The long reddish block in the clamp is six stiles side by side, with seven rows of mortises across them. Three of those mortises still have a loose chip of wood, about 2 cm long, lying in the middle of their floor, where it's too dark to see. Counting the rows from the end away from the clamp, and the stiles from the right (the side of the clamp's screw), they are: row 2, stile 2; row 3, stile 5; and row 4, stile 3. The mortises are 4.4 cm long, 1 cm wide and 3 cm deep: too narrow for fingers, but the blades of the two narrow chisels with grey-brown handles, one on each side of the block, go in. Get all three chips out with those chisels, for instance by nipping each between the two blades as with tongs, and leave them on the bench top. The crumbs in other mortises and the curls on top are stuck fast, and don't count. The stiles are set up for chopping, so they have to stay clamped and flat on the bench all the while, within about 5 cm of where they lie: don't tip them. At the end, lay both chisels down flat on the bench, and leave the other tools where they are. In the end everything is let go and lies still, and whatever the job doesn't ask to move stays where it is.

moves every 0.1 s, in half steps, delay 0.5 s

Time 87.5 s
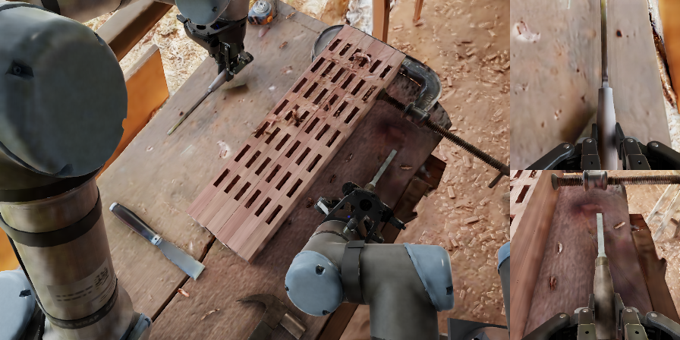C570 R542682296538578550578502438026 L472682379483597480424500566023

R500508500 L500512500
R498508500 L500512500
R498508500 L500510500
R498506500 L500508500
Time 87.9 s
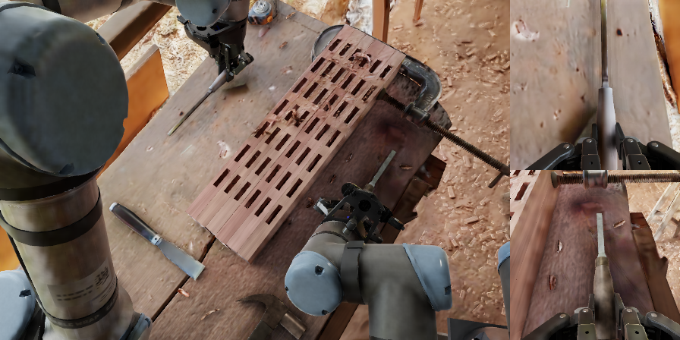C570 R542683296538578550579502438026 L472683379483597480424500566023

L500506500
L500506500
L500504500
hold
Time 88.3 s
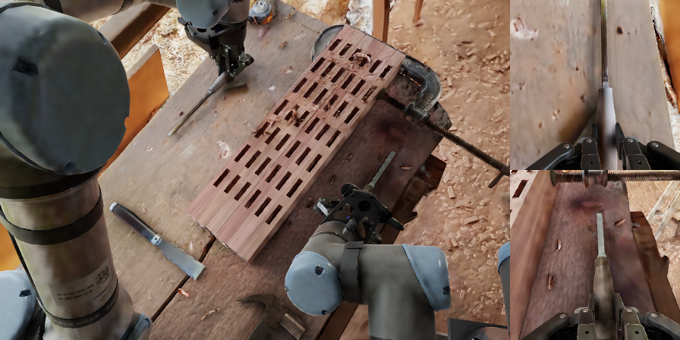C570 R542684296538578550579502438026 L472684379483597480424500566023

hold
hold
hold
R502498498500500500523 L500498500500500500526
